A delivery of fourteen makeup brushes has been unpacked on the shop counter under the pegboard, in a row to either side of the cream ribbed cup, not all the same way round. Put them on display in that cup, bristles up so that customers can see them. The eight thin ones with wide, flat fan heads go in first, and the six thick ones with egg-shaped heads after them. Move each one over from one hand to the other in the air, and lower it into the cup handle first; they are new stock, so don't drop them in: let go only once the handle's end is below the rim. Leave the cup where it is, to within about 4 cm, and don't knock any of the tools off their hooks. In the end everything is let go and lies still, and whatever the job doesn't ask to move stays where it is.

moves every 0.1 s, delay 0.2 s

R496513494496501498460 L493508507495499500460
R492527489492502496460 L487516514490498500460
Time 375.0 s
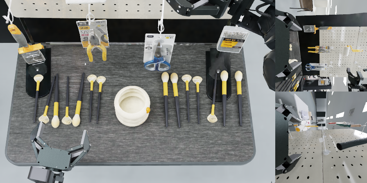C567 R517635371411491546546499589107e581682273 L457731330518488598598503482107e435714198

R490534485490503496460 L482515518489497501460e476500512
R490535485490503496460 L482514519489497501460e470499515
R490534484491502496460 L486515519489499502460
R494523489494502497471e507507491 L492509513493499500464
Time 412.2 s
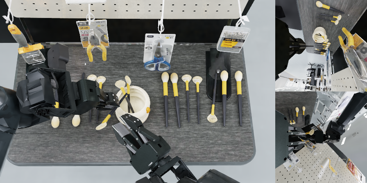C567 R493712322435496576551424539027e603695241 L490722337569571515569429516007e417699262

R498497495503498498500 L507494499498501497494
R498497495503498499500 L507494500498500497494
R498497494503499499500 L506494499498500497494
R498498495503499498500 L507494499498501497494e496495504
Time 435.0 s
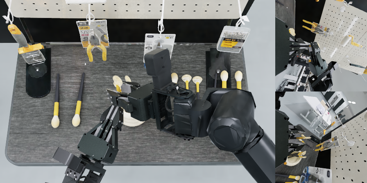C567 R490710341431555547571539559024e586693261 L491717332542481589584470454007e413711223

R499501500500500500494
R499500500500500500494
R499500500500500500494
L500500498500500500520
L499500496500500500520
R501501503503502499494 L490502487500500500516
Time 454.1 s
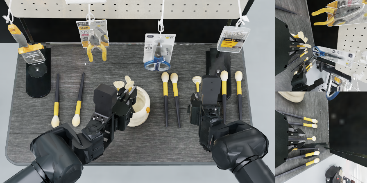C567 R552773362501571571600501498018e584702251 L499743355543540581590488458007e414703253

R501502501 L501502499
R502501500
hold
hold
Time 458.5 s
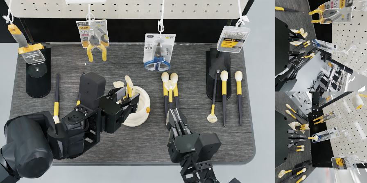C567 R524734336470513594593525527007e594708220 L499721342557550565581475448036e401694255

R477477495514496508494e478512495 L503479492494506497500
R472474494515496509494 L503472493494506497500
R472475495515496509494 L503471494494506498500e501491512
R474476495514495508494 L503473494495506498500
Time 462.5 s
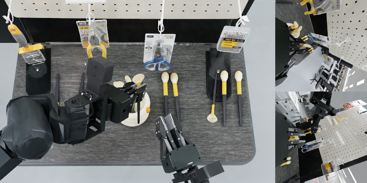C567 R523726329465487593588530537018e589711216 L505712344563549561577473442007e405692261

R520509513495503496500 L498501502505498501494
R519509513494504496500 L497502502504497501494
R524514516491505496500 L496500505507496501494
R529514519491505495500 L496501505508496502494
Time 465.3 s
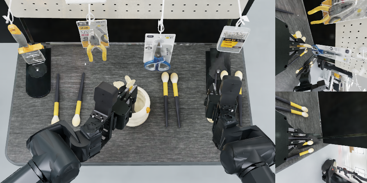C567 R565770369508558581599503488018e583704249 L500741355545540579588492454007e414703253

R500506504498501499500 L500505501
R500507504498501498500 L500505501
R499507505498501498500 L501506500499500500494
R499504503 L500504500
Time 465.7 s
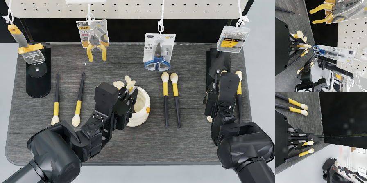C567 R566773371510561579599501486018e581703252 L500743355545541579588491454007e415703253

R499501501
hold
hold
hold
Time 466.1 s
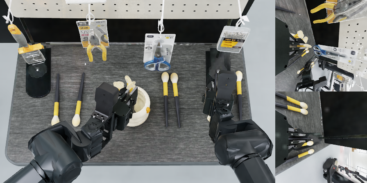C567 R565773372511561578599500486018e579703253 L500744355545542579588491454007e415704253

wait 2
R501504499
R501507499
R499507499
R499506500
R499506500
R499503500500499501482 L500499500500500500530
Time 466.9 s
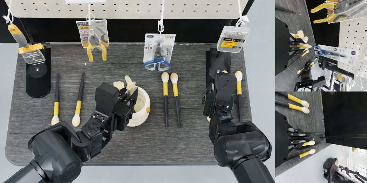C567 R566776371511561578599500486018e578703254 L500744355545542579588491454007e415704253

R498500501500499501482 L500499500500500500530
R500500500500500500490 L500499501500500500523
R501500500500500500494 L500499501500500500507
R501500500500500500494
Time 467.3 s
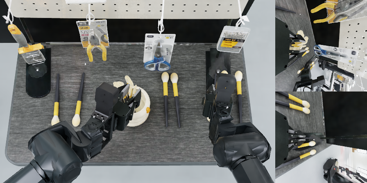C567 R565777371510561578599500487007e577703254 L500744355545542578588491454034e415704253

R501500500500500500494
hold
R499487492499500501494 L496489492
R497473484 L492478485
R493469479497498504494 L493476482505502503500
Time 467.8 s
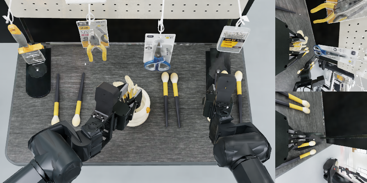C567 R565776370510563577599500486007e580703252 L499742354545543578588491454035e413703252

R488475475494497507494 L497481482508503505500
R487476475494498508494 L500485480508504505500
R492484485497499505494 L501492486505503503500
R491484485497498505494 L501495489506503504500
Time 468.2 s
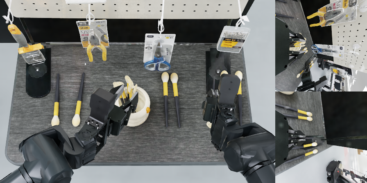C567 R560765360503569573599508489007e589703245 L497733348546537581587499451035e407701250

R486481479494498508494 L503495489508504505500
R484475478493497509494 L504494487509504506500
R491483486496498506494 L503497490506503504500
R488483490496498506494 L503497489507503504500
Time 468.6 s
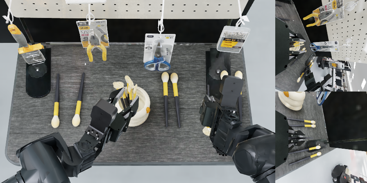C567 R554759352493574567598517491007e593702242 L498730344547531583585511448035e404700248

R480481486492498509494 L503494488510504506500
R479476488493497510494 L505495486509505506500
R477475493493497510494 L505494486509505507490
R474476494492497511494 L504491486511505507490
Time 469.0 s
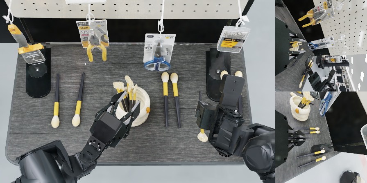C567 R548752347482579559596528493007e595701242 L499727341549524584581523446035e402699247

R477478498494498510494 L504492488510504506493
R478480498493498510494 L504493487510504506500
R474479496491497511494 L505491486511505507500
R477480499493497509494 L504493488509505506500
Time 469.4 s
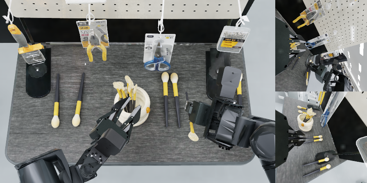C567 R536743343466582546590542492007e592700247 L500723335553515584574541446026e399697247

R477479500493497509494 L504492488510504506500
R473478497491497511494 L504490486512505507500
R476480498493498510494 L504493487509505506500
R477481498493497510494 L504493488509504506500e496498496
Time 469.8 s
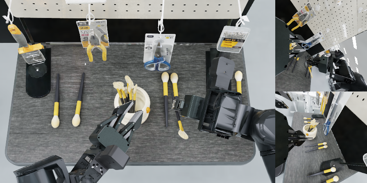C567 R527736341454581536585553491007e589699252 L502719331556508582567554449026e397695246

R473479496491497511494 L505491487511505507500e496498496
R476481498493497509494e486497513 L504494487509504505500
R476483497493497509494 L502495488509504505500
R478483497493497509494 L504493487509504506500
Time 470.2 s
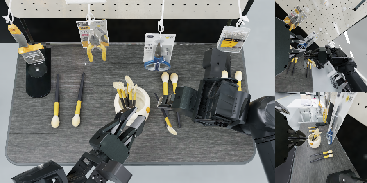C567 R517729340441577525577563488007e584698257 L503715327560501580559566454026e395694246

R479484498494498508494 L503494489508504506500
R484488498495498505494 L503495492506503504500
R487491498496498504494 L502497494505502503500
R489491498497499504494e501494506 L502497494504502503500
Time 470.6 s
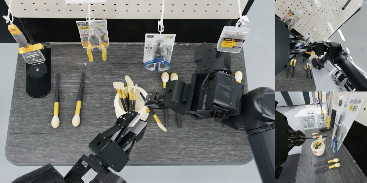C567 R510723338432572516570570484007e581696261 L504713324564496576552575460026e393692246

R490493498497499504494e503495505 L501498494503502502500
R493495499498499503494 L501498495503502502500
R494495500498499502494 L502498495503502502500
R493495499498499502494 L502498496503501502500
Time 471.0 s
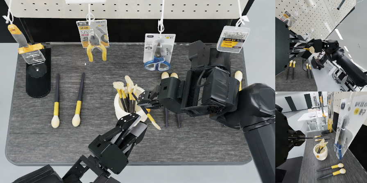C567 R506721338428569512566573482007e580695263 L504711322566494575549579463026e393691246

R493495499498499502494 L501499496503501502500
R493495499498499503494 L501499496502501501500
R495496499 L500499497
R497498500e505496502 L501499498
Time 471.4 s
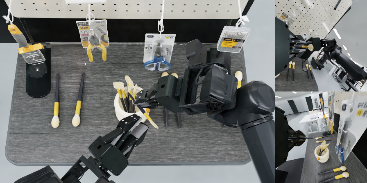C567 R504719337426566509564574480007e579694264 L505711321567493574547581465026e392691246

Re505496501 L501500498
hold
hold
hold
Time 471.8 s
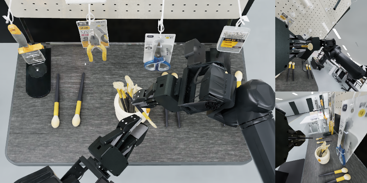C567 R503719337425566509564575480007e580693265 L505710321567493574547581465026e393691246

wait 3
L504501506
L507501511
L508500513
L506500512
L505499510
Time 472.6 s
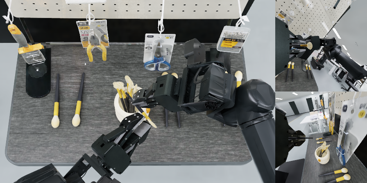C567 R503718337425566509564575481007e580693265 L507711323568493573546582465026e394692248

L504499508
L504499508
L503500508
L503500507
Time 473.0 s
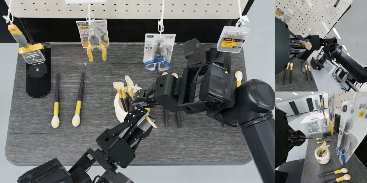C567 R503718337425566509564575481007e580693265 L509711326568493573546582465026e397693250

L502499505500500500474
L501499504500500500474
L500499503500500500484
L500500502500500500492
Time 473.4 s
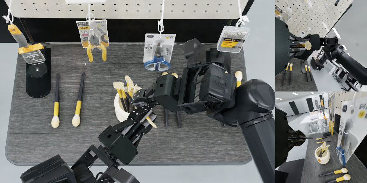C567 R503718337425566509564575480007e580693265 L510711327568493573546582466008e398694251

L500500501500500500492
L500500501500500500492
hold
R502499499500500500518
R503497499500500500518
R514492498500500500514 L498501505497499498492
R526490499 L497500508493497495492
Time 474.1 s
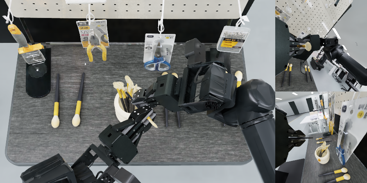C567 R503717337425565508563575481020e581693264 L510711328568493573546582465008e398694251

R536494502501501497500 L496500510491496493492
R539499503503501495500 L496500509490496492492
R539502503503502495500 L493499511492495493492
R535508504504502494500 L494500510492496493492
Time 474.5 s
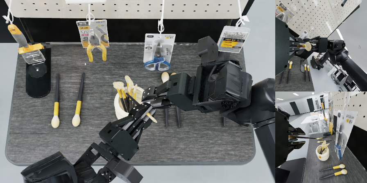C567 R514715336427567509565574482023e587691263 L509711331564496577555572458008e399695251

R534517505505502492500e519493494 L495501509491496492492
R534520505505502491500e518494493 L495500509491496493492
R535521504506501490500 L496500509491496493492
R533520505506501491500 L496500509491496492492
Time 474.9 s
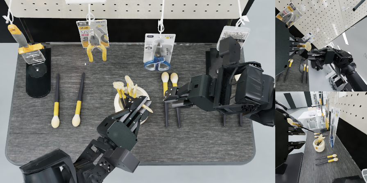C567 R528719338434573516572568486023e593689260 L507711336559500581564561453008e401696250

R534519505505502491500 L495500509491496493492
R534519505505502492500 L494501509491496493492
R534520505506502492500 L495500509491496492492
R534520505506502491500 L496501509491496493492
